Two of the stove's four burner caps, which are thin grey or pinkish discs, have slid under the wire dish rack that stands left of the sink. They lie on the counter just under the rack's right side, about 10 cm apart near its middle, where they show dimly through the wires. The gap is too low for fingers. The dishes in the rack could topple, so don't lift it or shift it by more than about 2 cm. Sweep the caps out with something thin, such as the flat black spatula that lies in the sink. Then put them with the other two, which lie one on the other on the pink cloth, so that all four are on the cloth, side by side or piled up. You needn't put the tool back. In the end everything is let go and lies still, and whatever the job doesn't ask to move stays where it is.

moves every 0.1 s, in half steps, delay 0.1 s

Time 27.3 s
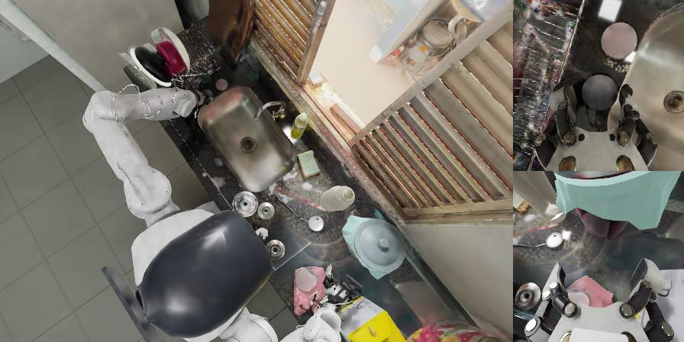C579 R586773204550558564578501437120e488749123 L442804404527578556585508447076e388694332

L500500500
L500500500
L500498500
hold
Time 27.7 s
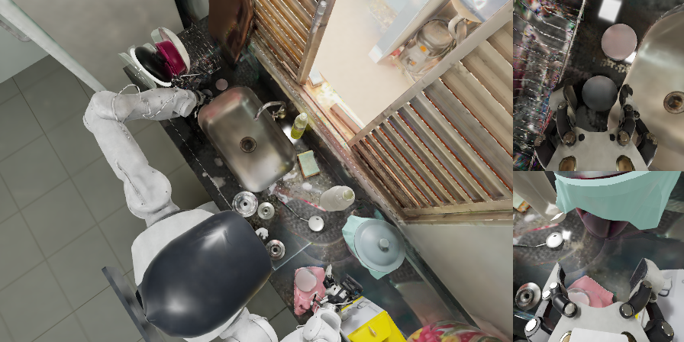C579 R586773204550558564578501437120e488749123 L442804404527578556585508447076e388694332

L501498498500500500460
L500498500501500498460
L501502498500500500460
L498502499500500500460
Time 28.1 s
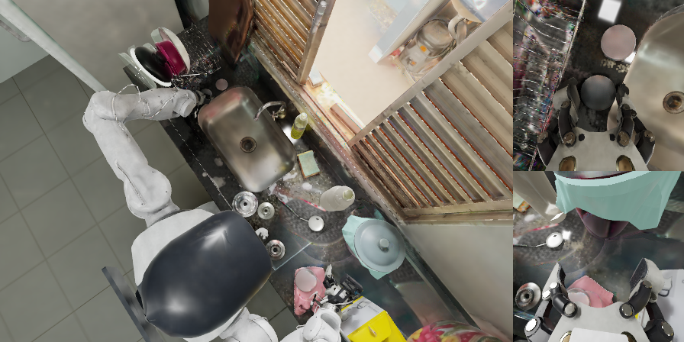C579 R586773204550558564578501437120e488749123 L442804404528578556585508447065e388694332

L498502499500500500460
L498502499500500500460
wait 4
R504480486500502500500 L501476491500502500490
R509462475500504500500 L505450482500504500490
